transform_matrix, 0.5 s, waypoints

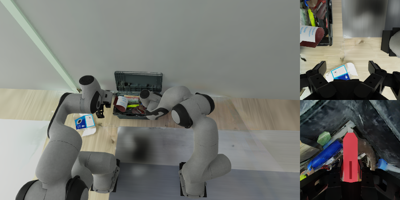R 495 14 82, 15 -11 -98, -61 -80 0, 28. L 320 303 396, -3 0 -100, -100 0 3, 85. Camera -99 -18 1357, 47 3 -88, 5 -100 -1
right matrix: 0.782 -0.606 0.145 0.495 -0.596 -0.796 -0.108 0.014 0.181 -0.002 -0.984 0.082; gripper: 0.028
left matrix: 0.004 -1.000 -0.027 0.320 -1.000 -0.004 -0.001 0.303 0.001 0.027 -1.000 0.396; gripper: 0.085

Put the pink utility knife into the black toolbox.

right matrix: 0.782 -0.607 0.143 0.494 -0.597 -0.795 -0.109 0.014 0.180 0.000 -0.984 0.082; gripper: 0.052
